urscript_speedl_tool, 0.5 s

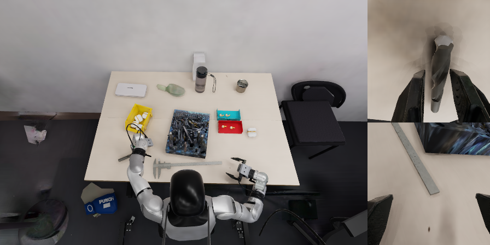R 246 1025 252, -82 35 44, 39 -22 90, 82. L -291 1063 340, -26 96 -13, 42 0 -91, 24. Camera 1076, -1 89 45, 100 1 0

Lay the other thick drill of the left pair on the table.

speedl(in_tool([0.000, 0.000, 0.000, 0.00, 0.00, 0.00]), a=5) # right
rq_move(0) # right
speedl(in_tool([-0.002, 0.016, -0.130, 0.04, 0.55, -0.03]), a=5) # left
rq_move(150) # left
